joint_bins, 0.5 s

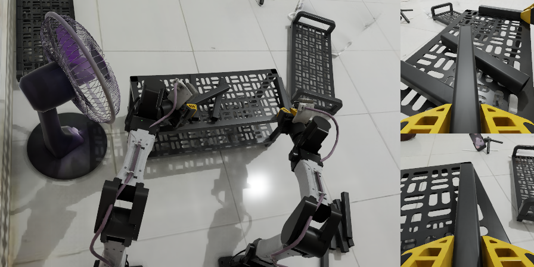R joints -26 87 61 8 -21 -7, 452 -370 249, 96 -5 -29, -6 -100 0, 22. L joints -15 103 84 -6 45 17, 459 -23 270, 45 -84 -30, -88 -47 0, 22. Camera -112 217 1093, 47 -26 -84, -13 -96 23

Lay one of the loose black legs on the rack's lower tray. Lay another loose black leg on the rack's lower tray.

128 128 139 127 129 129 0 128 128 139 128 128 128 0
